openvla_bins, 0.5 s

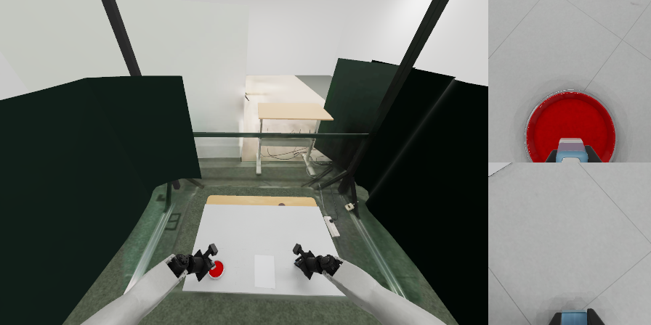R 271 515 839, -43 41 81, 65 -48 59, 13. L -153 485 781, 48 44 76, 57 50 -65, 14. Base. Camera 951, -1 -79 -62

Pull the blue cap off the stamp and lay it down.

127 134 134 129 127 129 0 128 128 128 128 128 128 0 128 128 128
